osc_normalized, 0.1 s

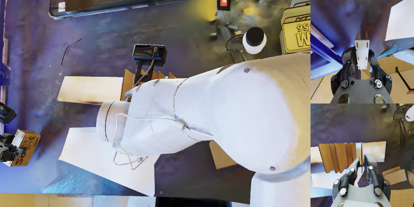R 378 -28 97, 42 -7 -91, -14 -99 1, 12. L 243 411 73, 6 -7 -100, -43 -90 4, 28. Camera 235 -201 859, 14 25 -96, -1 -97 -26

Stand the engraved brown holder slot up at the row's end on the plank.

[-0.006, -0.002, 0.074, 0.158, 0.006, 0.008, 0.78, 0.021, -0.068, 0.138, -0.167, 0.039, 0.037, 1.00]
